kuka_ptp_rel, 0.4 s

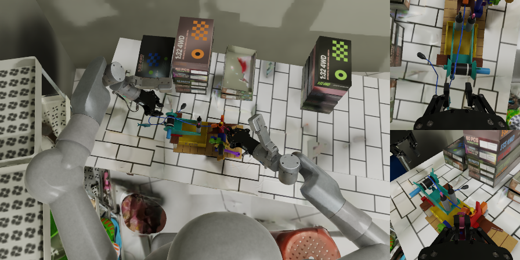R joints 37 57 -54 -113 74 22 -7, 492 -72 199, 65 65 -39, 64 -74 -18, 7. L joints -103 26 125 -45 -62 4 -76, 566 173 210, 1 -51 -86, -100 -1 0, 25. Camera 68 54 1236, 38 -1 -93, 2 -100 2

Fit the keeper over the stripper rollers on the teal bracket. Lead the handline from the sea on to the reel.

R: PTP_REL {A1 21.44, A2 -10.30, A3 -20.32, A4 4.27, A5 16.94, A6 -3.89, A7 -13.64}
R: GRIP(0.0)
L: GRIP(25.7)
